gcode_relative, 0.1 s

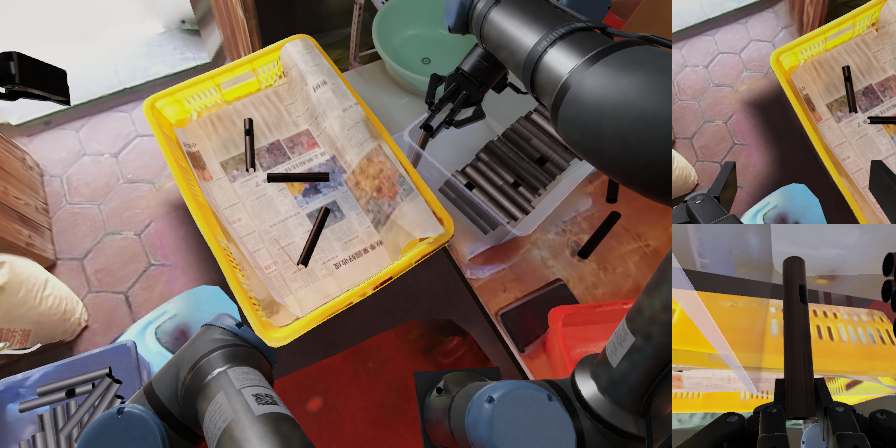R 527 -232 132, -48 60 -64, -78 -63 0, 21. L 367 309 425, 48 2 -87, 0 -100 -2, 88. Camera 69 4 760, 38 -5 -92, -6 -100 3

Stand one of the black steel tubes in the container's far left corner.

T1 G91 G1 X-0.3 Y-0.1 Z-0.5 A0.0 B0.0 C0.0 S0.4
